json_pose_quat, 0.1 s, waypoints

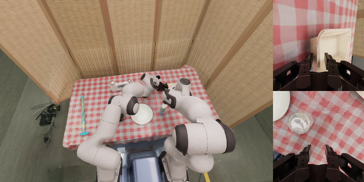R 384 -288 178, 0 0 -100, 57 -82 0, 32. L 645 -291 36, 1 -75 -66, 2 -66 75, 27. Camera -144 36 1212, 55 -2 -83, -4 -100 -1
{"right": {"position": [0.384, -0.288, 0.178], "rotation": [0.001, -0.954, -0.298, 0.001], "gripper": 0.032}, "left": {"position": [0.645, -0.291, 0.036], "rotation": [0.414, 0.910, 0.008, -0.001], "gripper": 0.027}}

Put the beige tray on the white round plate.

{"right": {"rotation": [0.005, -0.954, -0.299, 0.003]}, "left": {"position": [0.646, -0.290, 0.035], "rotation": [0.409, 0.913, 0.007, 0.000]}}
